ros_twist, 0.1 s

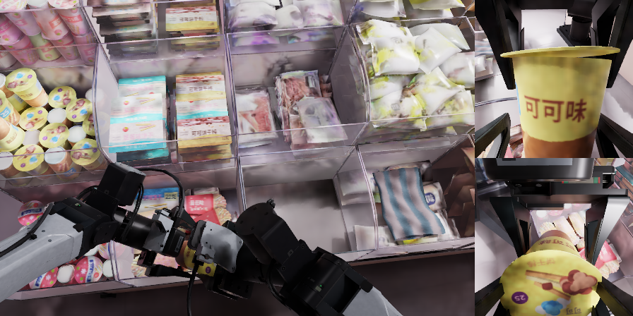R 178 -38 340, 23 70 -68, 95 -33 -2, 65. L 196 -10 303, -31 -85 -42, -94 34 1, 79. Camera 77 -74 945, 43 -4 -90, -7 -100 1

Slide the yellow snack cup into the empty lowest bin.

right_twist: {linear: {x: -0.004, y: 0.003, z: -0.001}, angular: {x: 0.00, y: 0.00, z: 0.00}}
right_gripper: {position: 0.060}
left_twist: {linear: {x: 0.000, y: 0.000, z: 0.000}, angular: {x: 0.00, y: 0.00, z: 0.00}}
left_gripper: {position: 0.080}
